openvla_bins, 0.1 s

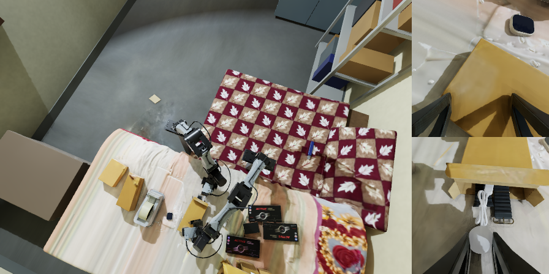R 5 363 1236, -25 86 44, -94 -32 8, 27. L -93 569 1166, -60 24 76, -9 -97 24, 71. Camera 1331, 0 -29 -96

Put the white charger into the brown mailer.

125 134 127 128 128 128 52 128 128 128 128 128 128 184
